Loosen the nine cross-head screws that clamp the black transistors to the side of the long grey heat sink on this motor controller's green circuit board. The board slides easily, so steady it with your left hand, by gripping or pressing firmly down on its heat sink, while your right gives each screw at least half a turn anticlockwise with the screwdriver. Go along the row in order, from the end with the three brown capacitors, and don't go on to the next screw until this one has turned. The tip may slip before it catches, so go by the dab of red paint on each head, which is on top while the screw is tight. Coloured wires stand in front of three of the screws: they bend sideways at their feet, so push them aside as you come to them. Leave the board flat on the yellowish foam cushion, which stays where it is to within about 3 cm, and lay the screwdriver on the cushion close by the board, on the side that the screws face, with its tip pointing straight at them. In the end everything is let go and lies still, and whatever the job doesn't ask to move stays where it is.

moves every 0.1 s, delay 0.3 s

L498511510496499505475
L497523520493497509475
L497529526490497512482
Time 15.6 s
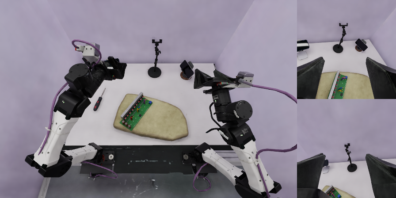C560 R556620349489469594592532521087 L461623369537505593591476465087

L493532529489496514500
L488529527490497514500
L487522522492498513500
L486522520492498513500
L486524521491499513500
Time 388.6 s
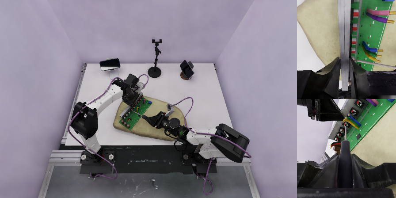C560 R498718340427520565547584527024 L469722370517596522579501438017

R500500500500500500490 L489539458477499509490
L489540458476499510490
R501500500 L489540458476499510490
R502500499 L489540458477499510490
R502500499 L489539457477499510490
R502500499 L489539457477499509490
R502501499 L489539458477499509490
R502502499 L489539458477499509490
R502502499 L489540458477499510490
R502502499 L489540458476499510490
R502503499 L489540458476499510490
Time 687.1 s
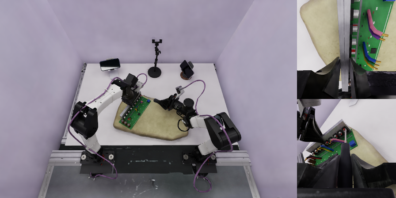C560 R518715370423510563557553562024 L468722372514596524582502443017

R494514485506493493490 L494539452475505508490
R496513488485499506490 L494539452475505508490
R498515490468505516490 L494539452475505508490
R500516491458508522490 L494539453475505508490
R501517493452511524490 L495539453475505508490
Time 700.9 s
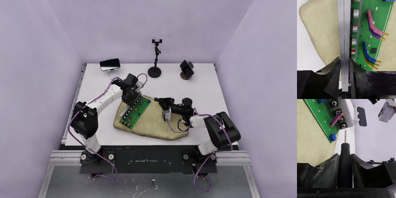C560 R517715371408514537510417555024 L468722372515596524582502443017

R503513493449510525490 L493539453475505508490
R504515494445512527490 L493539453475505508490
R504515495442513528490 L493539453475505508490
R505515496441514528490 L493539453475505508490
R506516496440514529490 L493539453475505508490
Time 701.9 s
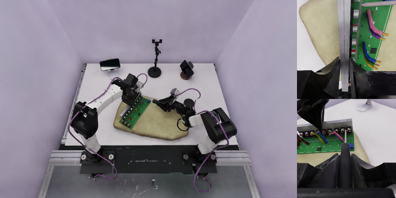C560 R516716369414504552551528582024 L468722372515596524582502443017

R506518497466508515490 L493539453475505508490
R505518495470511511490 L493539453475505508490
R504519493473514508490 L493539453475504508490
R503520492476512506490 L493539453475505508490
R503515492478509506490 L493539453475505508490
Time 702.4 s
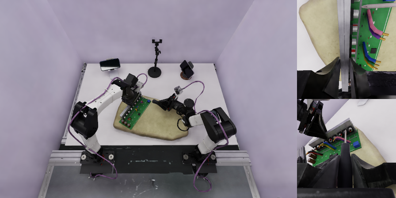C560 R516716369418505557548561563024 L468722372515596524582502443017

R502513497478507508490 L493539453475505508490
R501515499476507509490 L493539453475504508490
R500513499479505508490 L493539453475505508490
R498512500485503505490 L493539453475505508490
R495511501490501503490 L493539453475505508490
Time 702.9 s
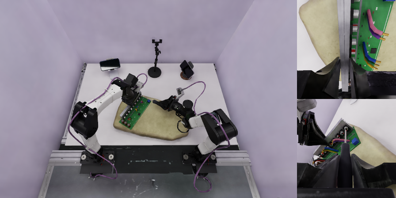C560 R516718369425512565548578540024 L468722372515596524582502443017

R493510502494501501490 L493539453475504508490
R492511502495500500490 L493539453475504508490
R492511501496500499490 L493539453475505508490
R500500500500500500490 L493539453475505508490
L493539453475505508490
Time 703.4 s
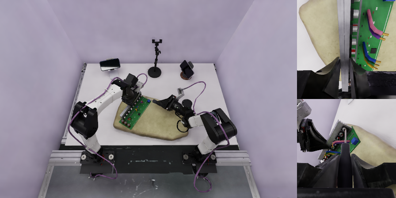C560 R516719370427515566545584531024 L468722372515596524582502443017

L493539453475505508490
L493539453475505508490
R502499499 L493539453475505508490
R505498498499499499490 L493539453475505508490
R505498498 L493539453475505508490
R505498496501498498490 L493539453475505508490
R505499496502497497490 L493539453475505508490
R506503494506495493490 L493539453475505508490
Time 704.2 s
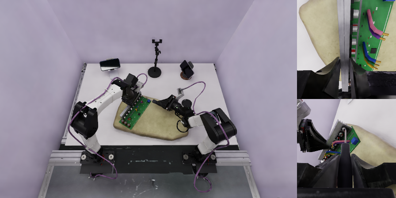C560 R516718369427515567545584530024 L468722372515596524582502443017

R506504491510493490490 L493539453475505508490
R502504489515491487490 L493539453475505508490
R499504487518490485490 L493539453475505508490
R498505487525489480490 L493539453475505508490
R499506488531487477490 L493539453475505508490
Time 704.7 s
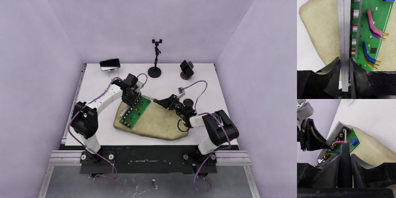C560 R518717370426513566549578539024 L468722372515596524582502443017

R499506489536486475490 L493539453475505508490
R498506488538485474490 L493539453475505508490
R497506486536486476490 L493539453475505508490
R495506484532486479490 L493539453475505508490
R495506485510492493490 L493539453475505508490
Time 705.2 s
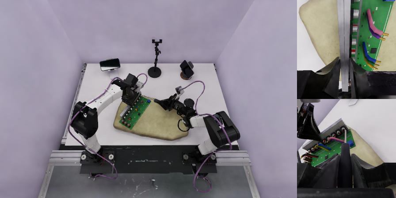C560 R518716370422510562558547566024 L468722372515596524582502443017

R496506487489498506490 L493539453475505508490
R499506489472504516490 L493539453475505508490
R500507490462508522490 L493539453475505508490
R501509492456510525490 L493539453475505508490
R502510493452512526490 L493539453475505508490
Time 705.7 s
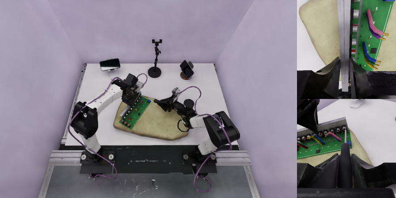C560 R517716369419508558557533575024 L468722372515596524582502443017

R502512496456512523490 L493539453475505508490
R501512499461512519490 L493539453475505508490
R500511500472508512490 L493539453475505508490
R498510501482505507490 L493539453475505508490
R496507501490502503490 L493539453475505508490
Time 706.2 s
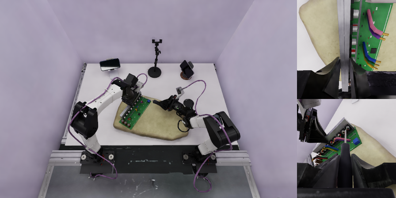C560 R517716368424513564549576543024 L468722372515596524582502443017

R494505501494500502490 L493539453475505508490
R494507500495500500490 L493539453475505508490
R494510499495499500490 L493539453475505508490
R494512499495499499490 L493539453475505508490
R494513500495499499490 L493539453475505508490
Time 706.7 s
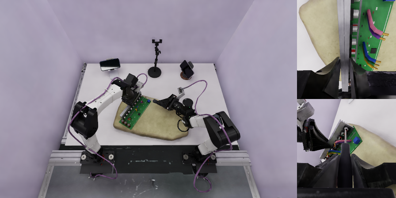C560 R516716369426515566545584531024 L468722372515596524582502443017

R493512500496499499490 L493539453475505508490
R493511500496499499490 L493539453475505508490
R492511501497499499490 L493539453475505508490
R500500500500500500490 L493539453475505508490
L493539453475505508490
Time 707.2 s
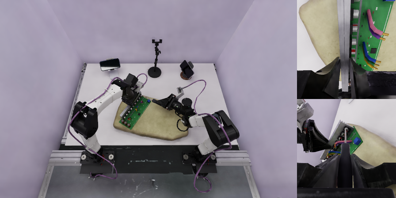C560 R515716369426516566545584530024 L468722372515596524582502443017

R501500499 L494539453475505508490
L494539453475505508490
R501500498 L493539453475505508490
R503499497 L493539452475505508490
R506498495 L493539452475505508490
R506499495 L493539453475505508490
R505501493501499498490 L494538453475505508490
R507505493501499497490 L494539453475505508490
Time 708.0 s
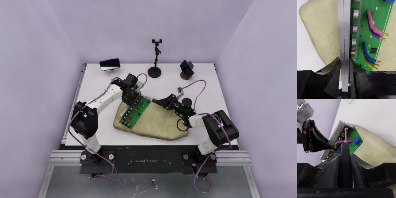C560 R515716369426515566544584530024 L468722372515596524582502443017

R508509491505497493490 L493539452475505508490
R509511489508495489490 L493540452475505508490
R506516487511493487490 L494539452475505508490
R504519486513492486490 L494538453475505508490
R502520487512492486490 L494538453475505508490
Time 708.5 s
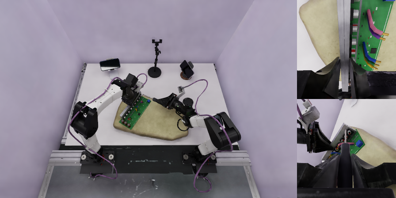C560 R517713370426512567546581536024 L468722372515596524582502443017

R502517489520491483490 L494539453475505508490
R501514490528489479490 L493540452475505508490
R500513490534487475490 L493539452475505508490
R500514490537486473490 L493539453475505508490
R498513488534486475490 L494538453475505508490
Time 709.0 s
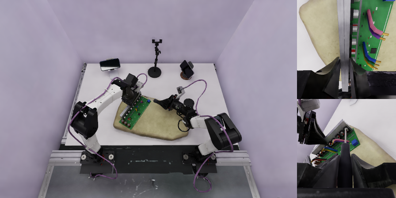C560 R518715369424511564555563555024 L468722372515596524582502443017

R497513487531486478490 L494538453475505508490
R497515487508493492490 L493539453475505508490
R498515488487499505490 L493539452475505508490
R499516489469504516490 L493539452475505508490
R499518491458507521490 L494539453475505508490
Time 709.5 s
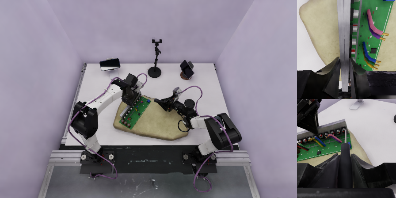C560 R518714369419506558558523578024 L468722372515596524582502443017

R500519492453509524490 L494538453475505508490
R502520494450511525490 L494539453475505508490
R502521497453512522490 L493539452475505508490
R502521500458512518490 L493540452475505508490
R500520501469509511490 L493539452475505508490
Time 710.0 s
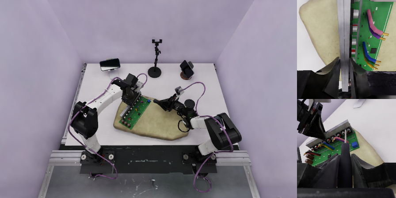C560 R517714367421508561553560560024 L468722372515596524582502443017

R498517502480505506490 L494538453475505508490
R496513502488502503490 L494538453475505508490
R494512502492500501490 L494538453475505508490
R494512500494500500490 L493540452475505508490
R493512500495499499490 L493539452475505508490
